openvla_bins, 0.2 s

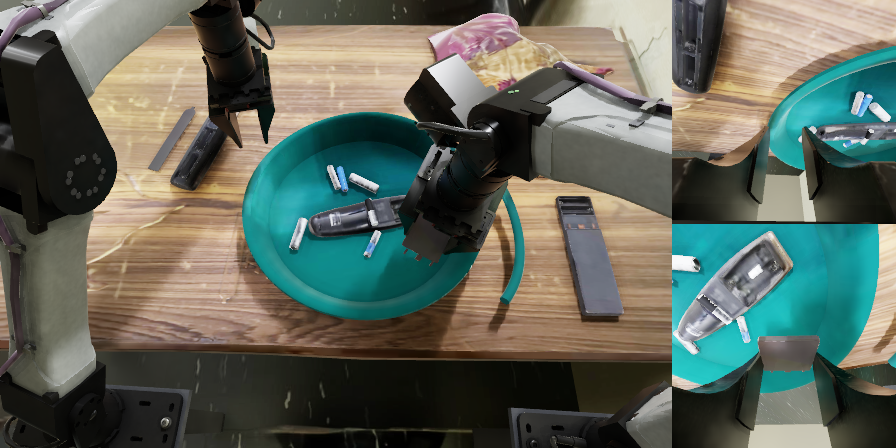R 126 14 565, -2 27 96, 88 46 -11, 52. L -126 -133 623, 3 42 90, 99 -16 4, 34. Camera 599, -2 -43 -90

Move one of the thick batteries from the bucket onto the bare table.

146 127 128 125 127 122 32 146 130 125 127 120 109 99
